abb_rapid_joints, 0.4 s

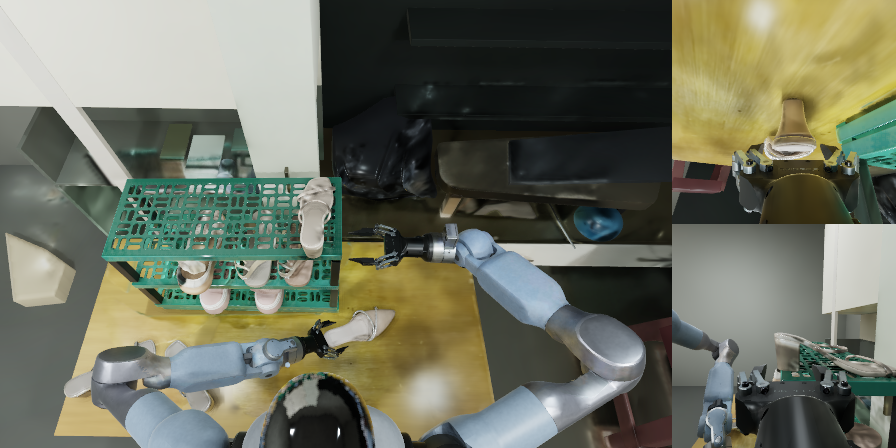R joints -131 -30 82 93 99 24 -60, 459 -58 485, 1 100 1, 100 -1 1, 69. L joints 14 -41 69 -108 130 -7 10, 353 -39 55, 38 -71 -59, 88 47 0, 85. Camera 22 -17 1361, 49 0 -87, 1 -100 1
T_ROB_R: MoveAbsJ [-130.8,-30.3,82.1,93.3,98.6,23.6,-60.1], vmax, fine, tool0;
T_ROB_R: g_MoveTo 68.7;
T_ROB_L: MoveAbsJ [14.2,-40.8,69.4,-107.8,130.0,-6.9,10.5], vmax, fine, tool0;
T_ROB_L: g_MoveTo 84.9;

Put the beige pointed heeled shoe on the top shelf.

T_ROB_R: MoveAbsJ [-130.8,-30.3,82.1,93.2,98.6,23.5,-60.2], vmax, fine, tool0;
T_ROB_R: g_MoveTo 69.9;
T_ROB_L: MoveAbsJ [14.5,-41.1,69.3,-107.9,130.0,-7.0,11.2], vmax, fine, tool0;
T_ROB_L: g_MoveTo 44.4;
